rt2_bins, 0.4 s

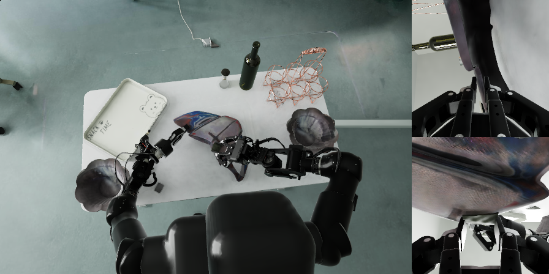R 364 -8 114, 42 68 -60, -88 47 -9, 38. L 477 119 75, 67 -72 -19, -3 23 -97, 14. Camera 74 49 1166, 31 -1 -95, -8 -100 -1

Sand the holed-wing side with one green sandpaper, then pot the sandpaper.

0 136 119 127 146 135 117 255 128 128 128 128 128 128 255
